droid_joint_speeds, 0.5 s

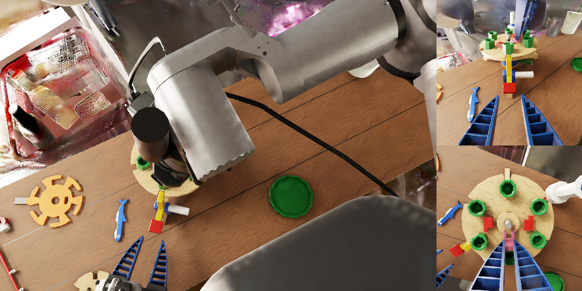R joints -104 -48 76 -114 -90 79 -20, 342 -21 258, 21 7 -97, 36 -93 1, 11. L joints 39 51 -25 -147 -7 9 69, 248 91 206, 74 -60 -29, -63 -78 0, 33. Camera 131 19 878, 32 -16 -93, -45 -89 0

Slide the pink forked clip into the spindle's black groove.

[0.00, 0.04, 0.00, 0.09, 0.00, 0.00, -0.05, 1.00, 0.00, 0.00, 0.00, 0.00, 0.00, 0.00, 0.00, 0.67]
